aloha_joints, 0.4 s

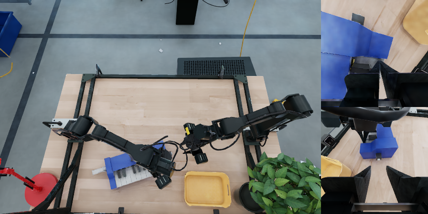R joints 12 83 42 -6 -5 -2, -87 -96 102, -21 66 -72, 96 28 -3, 36. L joints -22 126 101 -53 1 -55, -183 25 59, -10 -18 -98, -83 -52 18, 0. Camera -293 -2 1013, 42 2 -91, 1 -100 -2
[-0.376, 2.201, 1.770, -0.921, 0.025, -0.957, 0.00, 0.201, 1.446, 0.738, -0.098, -0.079, -0.039, 0.45]

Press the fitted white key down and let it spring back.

[-0.379, 2.189, 1.820, -0.988, 0.019, -0.967, 0.00, 0.201, 1.446, 0.738, -0.098, -0.079, -0.039, 0.45]
